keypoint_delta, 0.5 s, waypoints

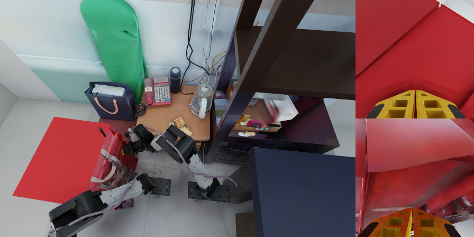R -276 971 308, -87 44 -24, 34 87 35, 0. L -481 966 45, -38 51 77, -68 -72 14, 0. Camera 986, 2 88 47, 100 -2 0

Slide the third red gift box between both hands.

R492488511494492507492492508 L503495518505493506505493507
